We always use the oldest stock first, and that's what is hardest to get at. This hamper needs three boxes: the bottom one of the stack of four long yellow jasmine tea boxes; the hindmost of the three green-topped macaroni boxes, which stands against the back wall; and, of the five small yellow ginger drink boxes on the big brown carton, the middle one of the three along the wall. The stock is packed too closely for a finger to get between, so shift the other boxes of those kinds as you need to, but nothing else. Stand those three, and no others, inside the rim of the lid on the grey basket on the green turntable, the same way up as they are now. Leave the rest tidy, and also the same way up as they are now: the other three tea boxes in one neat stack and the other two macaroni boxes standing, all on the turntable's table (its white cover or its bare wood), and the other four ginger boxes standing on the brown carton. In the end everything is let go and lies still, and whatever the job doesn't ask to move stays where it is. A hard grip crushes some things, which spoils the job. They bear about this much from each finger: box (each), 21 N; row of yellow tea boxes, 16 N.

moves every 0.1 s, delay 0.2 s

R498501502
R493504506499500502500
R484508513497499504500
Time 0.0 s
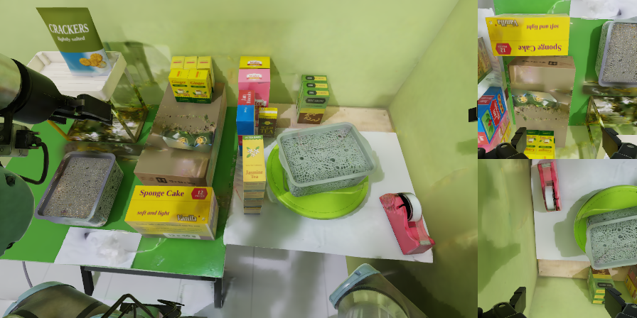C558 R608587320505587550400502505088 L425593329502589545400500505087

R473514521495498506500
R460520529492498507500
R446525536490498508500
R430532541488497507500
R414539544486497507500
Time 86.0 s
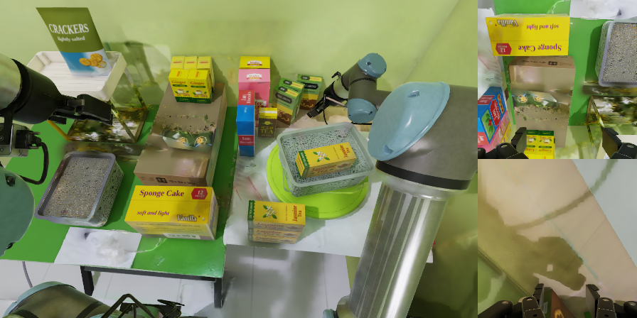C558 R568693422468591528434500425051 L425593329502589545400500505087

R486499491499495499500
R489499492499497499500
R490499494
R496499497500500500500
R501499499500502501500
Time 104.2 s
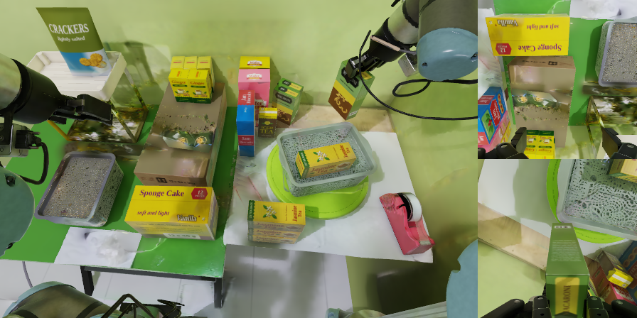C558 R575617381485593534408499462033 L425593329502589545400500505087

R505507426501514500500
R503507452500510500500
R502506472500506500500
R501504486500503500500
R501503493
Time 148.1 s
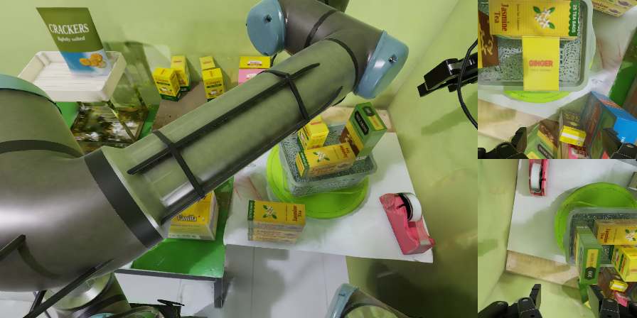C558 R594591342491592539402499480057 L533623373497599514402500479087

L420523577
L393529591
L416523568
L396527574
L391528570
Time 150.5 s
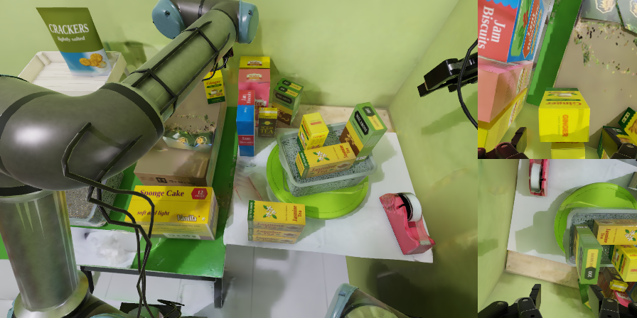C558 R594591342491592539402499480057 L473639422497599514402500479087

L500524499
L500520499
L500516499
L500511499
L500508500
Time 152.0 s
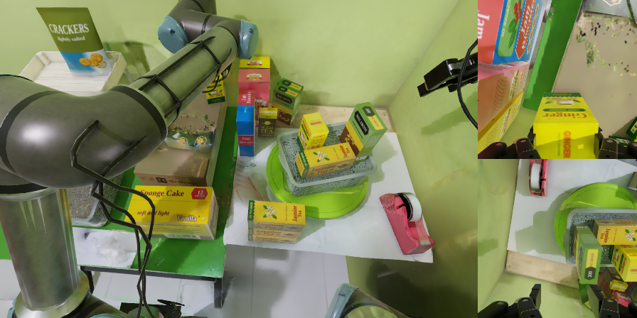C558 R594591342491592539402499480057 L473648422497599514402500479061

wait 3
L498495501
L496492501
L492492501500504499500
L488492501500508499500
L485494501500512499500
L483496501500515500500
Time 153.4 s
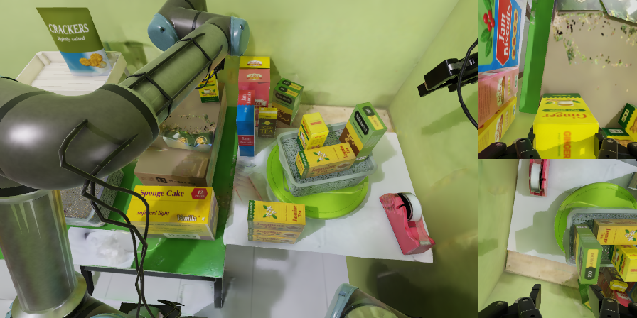C558 R594591342491592539402499480057 L468646422499599513400499495061

L490504501501509499500
L494504501500505499500
L497503501
L498503501500501500518
L499503500500501500518
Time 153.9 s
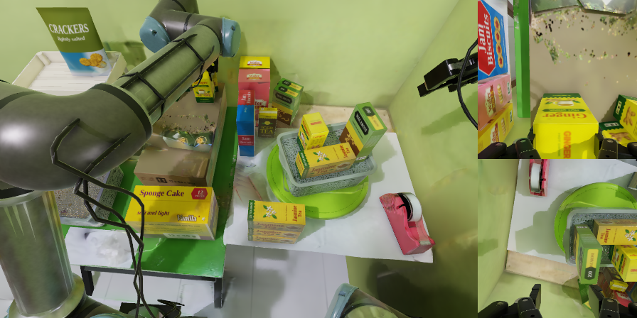C558 R594591342491592539402499480057 L464647422501599513400500508061

L499503500500501500518
L499503500500500500518
L499496500500500500511
L499489501
L500483501
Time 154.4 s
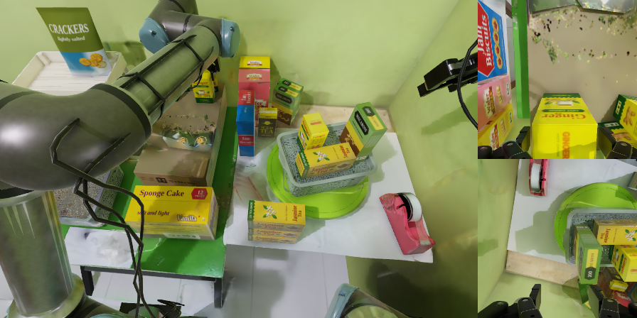C558 R594591342491592539402499480057 L464647422501599513400500509079

L500477501
L500475501
L500474500
L497476497
L495477493
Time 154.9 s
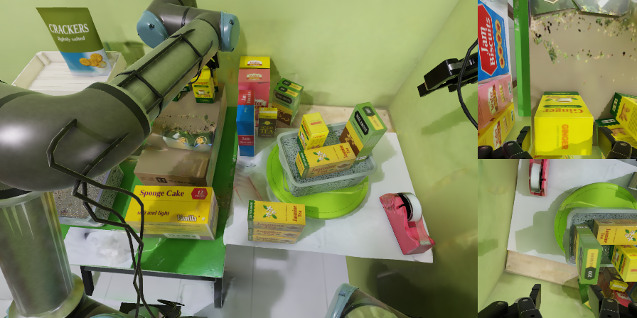C558 R594591342491592539402499480057 L464643422501599513400500509079

L493478490
L492479488
L491480486
L491481486
L491481485
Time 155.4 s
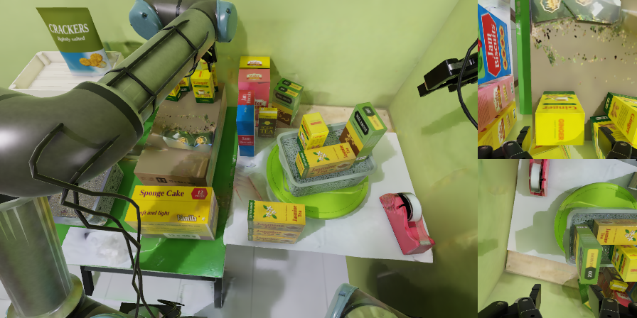C558 R594591342491592539402499480057 L462637420501599513400500509079

L490481485
L492485488
L492485488
L492485488
L492483487
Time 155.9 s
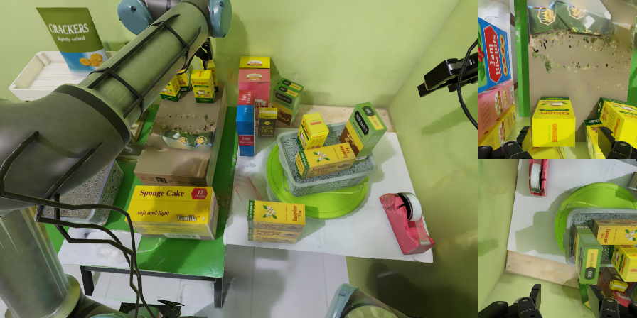C558 R594591342491592539402499480057 L460632416501599513400500509079

L491482487
L491481486
L491481486
L491481485
L491481485
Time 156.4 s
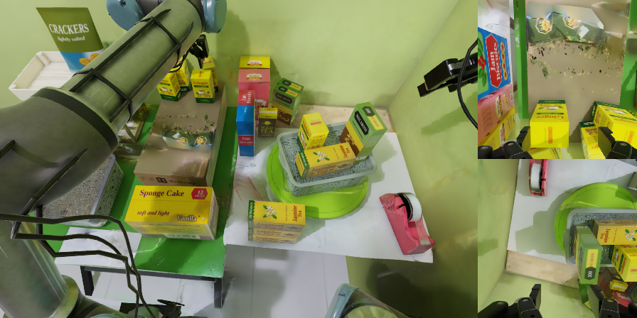C558 R594591342491592539402499480057 L458627412501599513400500509079

L492485488
L495490492
L497494495
L498496498
L499498499
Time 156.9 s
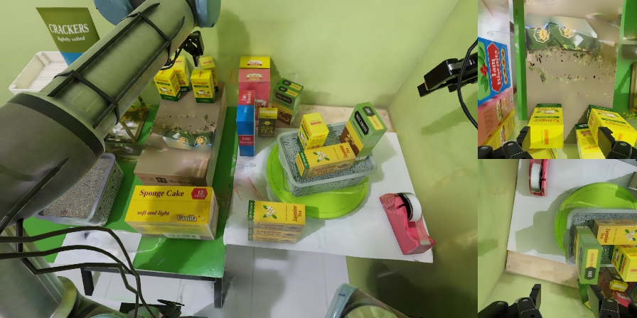C558 R594591342491592539402499480057 L455622408501599513400500509079

L499498499
hold
hold
hold
hold
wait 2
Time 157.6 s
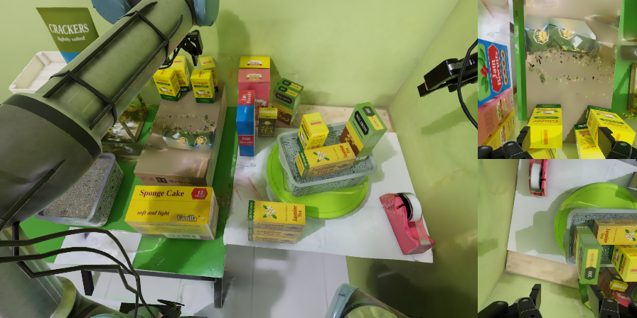C558 R594591342491592539402499480057 L455621408501599513400500509079

hold
hold
hold
hold
hold
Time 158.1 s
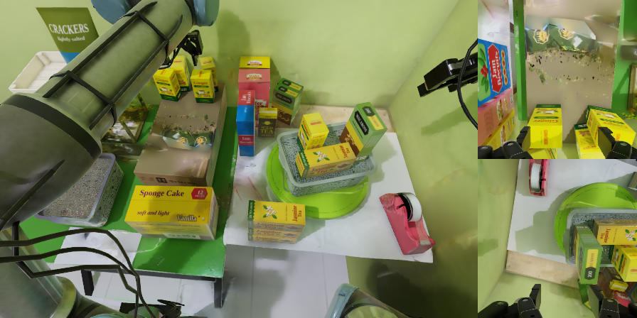C558 R594591342491592539402499480057 L455621408501599513400500509079

hold
hold
hold
hold
hold
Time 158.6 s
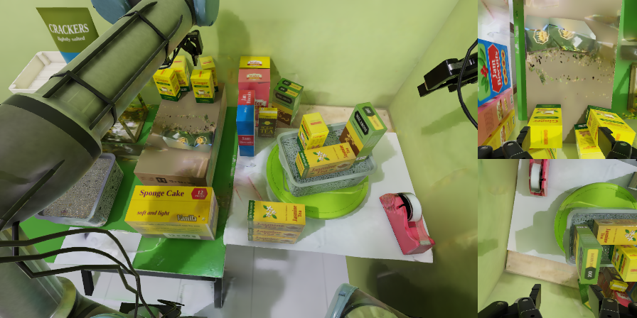C558 R594591342491592539402499480057 L455621408501599513400500509079

done
